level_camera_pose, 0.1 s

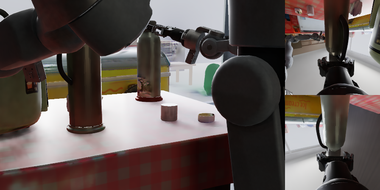R 23 -34 1403, -81 -27 52, -54 0 -84, 86. L -165 -30 944, 39 -22 90, -92 0 40, 85. Camera 273, 0 18 98, 100 0 0
R506491601419473552446500416086 L459492486539478590408500540085

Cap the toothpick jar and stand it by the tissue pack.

R506491600419473552446500416086 L459492486539478589408500540086
